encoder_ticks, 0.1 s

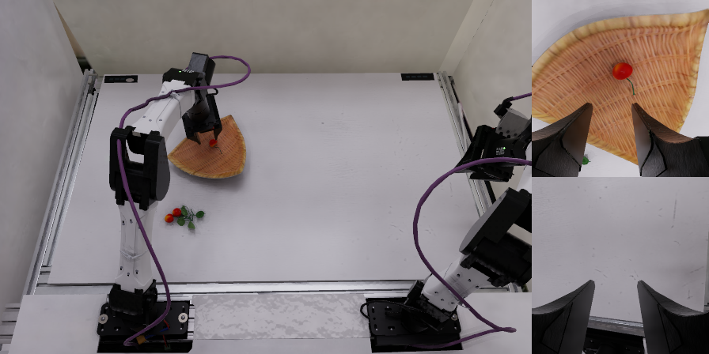R joints -38 92 82 -63 -29 -18, 297 -436 181, 49 24 -84, -15 -93 -35, 45. L joints -14 132 117 -59 -5 -28, 473 192 77, 29 2 -96, 26 -97 6, 44. Camera -183 24 963, 51 0 -86, 0 -100 -1
1621,3098,2985,1328,1716,1840,45,1887,3545,3382,1373,1995,1730,44

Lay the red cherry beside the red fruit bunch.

1621,3098,2985,1328,1716,1840,46,1881,3577,3438,1342,1973,1676,44
